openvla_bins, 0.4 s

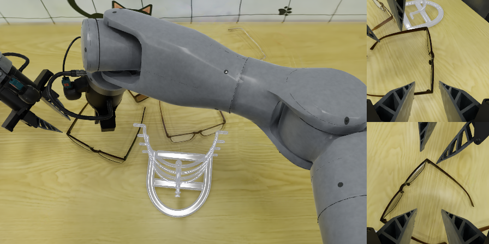R -172 -18 782, -29 38 88, -18 -92 34, 30. L -261 3 806, 58 54 60, -46 83 -31, 29. Camera 849, 0 -32 -95

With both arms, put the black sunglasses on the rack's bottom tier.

123 135 129 128 129 121 90 127 131 129 128 130 136 88
